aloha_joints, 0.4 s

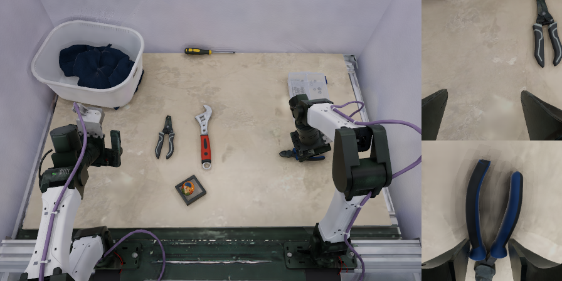R joints 7 106 68 -52 22 88, 323 -296 23, 4 -37 -93, -99 -15 1, 46. L joints 9 49 36 -24 14 10, 273 311 148, 80 -13 -59, -15 -99 0, 87. Camera -162 15 962, 49 -1 -87, -1 -100 1
[0.157, 0.853, 0.634, -0.422, 0.251, 0.183, 0.99, 0.118, 1.848, 1.180, -0.901, 0.380, 1.535, 0.52]

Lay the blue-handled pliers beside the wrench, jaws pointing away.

[0.157, 0.853, 0.634, -0.422, 0.251, 0.183, 1.00, 0.119, 1.839, 1.182, -0.906, 0.380, 1.527, 1.00]
